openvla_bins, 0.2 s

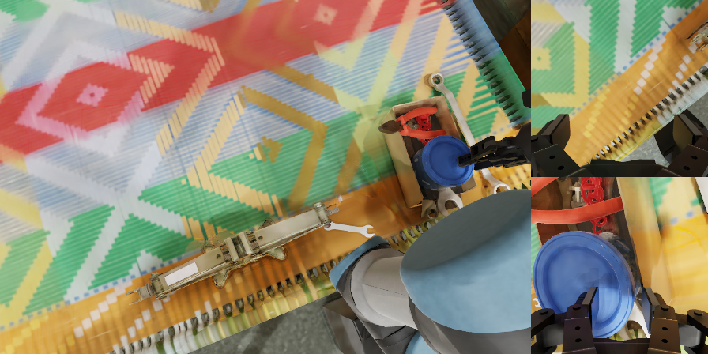R 407 -30 796, -46 24 85, 89 15 44, 36. L -411 179 557, 2 25 97, 94 34 -10, 85. Camera 888, 0 -24 -97

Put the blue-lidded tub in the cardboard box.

128 127 124 128 128 128 113 128 128 128 128 128 128 255
